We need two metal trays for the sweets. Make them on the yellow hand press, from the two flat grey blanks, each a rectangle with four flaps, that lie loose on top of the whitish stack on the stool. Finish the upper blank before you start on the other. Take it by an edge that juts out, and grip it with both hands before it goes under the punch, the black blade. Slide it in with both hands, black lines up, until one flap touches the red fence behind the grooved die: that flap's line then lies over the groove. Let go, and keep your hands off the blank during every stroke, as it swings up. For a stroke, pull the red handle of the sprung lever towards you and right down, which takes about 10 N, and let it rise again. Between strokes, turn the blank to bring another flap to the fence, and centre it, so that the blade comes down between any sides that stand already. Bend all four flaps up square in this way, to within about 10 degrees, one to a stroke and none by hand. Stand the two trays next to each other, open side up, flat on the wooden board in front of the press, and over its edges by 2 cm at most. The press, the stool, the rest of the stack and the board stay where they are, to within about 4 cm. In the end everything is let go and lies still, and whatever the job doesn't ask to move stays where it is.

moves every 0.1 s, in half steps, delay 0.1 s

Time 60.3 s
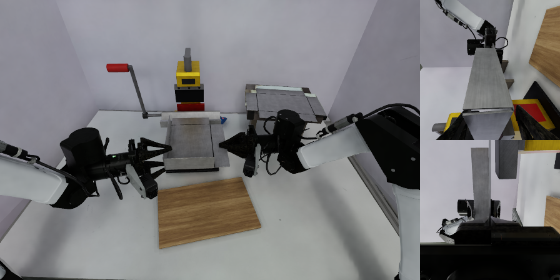C541 R508604356400498494498600498002 L476596348596507528494600493054

L500500500500500500487
L499508497
R498502510 L499510508
R498504521 L496512520
R493508547 L495516543
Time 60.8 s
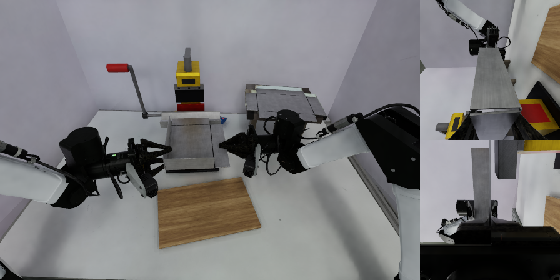C541 R508604356400498494498600498002 L476595348596506528495600495041

R490512567 L492520566
R488514577 L488520575
R487514573 L488520571
R490508556 L491514553
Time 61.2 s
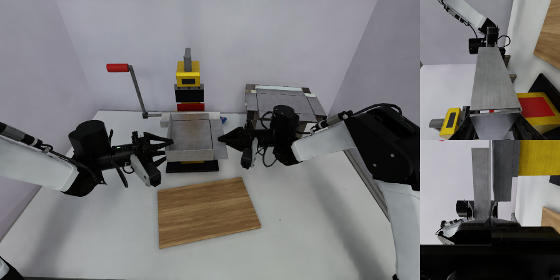C541 R508606366400497495497600498002 L476596358595507530495600495041

R491506544 L493512538
R493504527 L495512524495504502500
R494506519 L496512516493504501500
R495506511 L497512507493504501500
